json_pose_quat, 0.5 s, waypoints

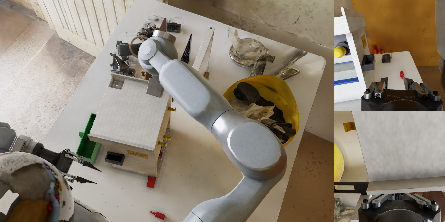R 606 50 163, 39 6 -92, -15 99 0, 4. L 217 103 124, 19 -94 -28, -98 -15 -16, 36. Camera 43 -229 1156, 40 22 -89, 47 -88 0
{"right": {"position": [0.606, 0.050, 0.163], "rotation": [0.203, -0.072, 0.976, 0.014], "gripper": 0.004}, "left": {"position": [0.217, 0.103, 0.124], "rotation": [0.341, 0.575, -0.556, 0.494], "gripper": 0.036}}

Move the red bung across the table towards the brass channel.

{"right": {"position": [0.606, 0.051, 0.163], "rotation": [0.203, -0.072, 0.977, 0.014], "gripper": 0.000}, "left": {"position": [0.315, 0.179, 0.198], "rotation": [0.330, 0.479, -0.524, 0.622]}}
